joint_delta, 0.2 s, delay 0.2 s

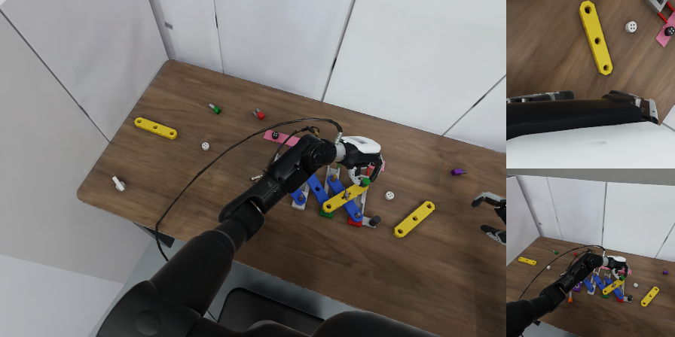R joints -3 -63 10 -11 -31 -9 11, 417 -348 135, 16 32 -94, 79 53 31, 43, tips -48 127 170, -44 186 167, -39 122 101, -55 121 97, -76 122 92. L joints -43 1 -20 23 45 4 -49, 461 -95 68, -43 -43 -80, 68 -74 3, 18, tips 28 137 174, 26 173 173, 27 120 107, 46 120 106, 67 124 106. Camera 56 99 807, 42 13 -90, 31 -95 0

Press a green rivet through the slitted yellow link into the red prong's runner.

R499499499498499502500501t500501500 L500498497505501499500482t500500500i500500500
